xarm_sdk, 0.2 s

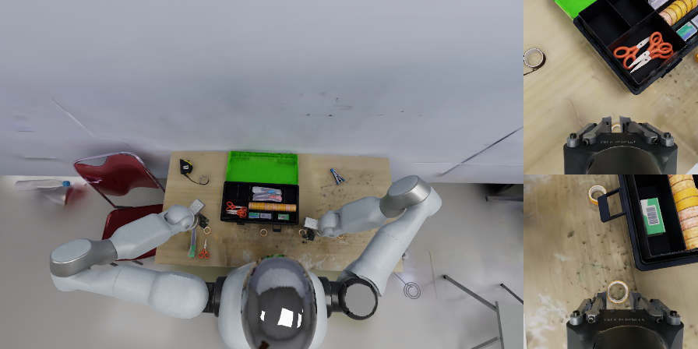R 264 -175 42, 6 25 -97, 98 -21 0, 33. L 308 281 120, 19 -18 -97, -66 -75 0, 14. Camera 34 32 1465, 35 0 -94, 1 -100 0
right.set_servo_cartesian([263.7, -174.6, 42.2, 179.9, -14.7, 77.9])
right.set_gripper_position(276)
left.set_servo_cartesian([308.3, 280.6, 119.9, 179.8, -15.2, -41.4])
left.set_gripper_position(114)

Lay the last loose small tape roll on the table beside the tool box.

right.set_servo_cartesian([263.8, -174.1, 20.5, 179.9, -14.7, 77.8])
right.set_gripper_position(0)
left.set_gripper_position(122)
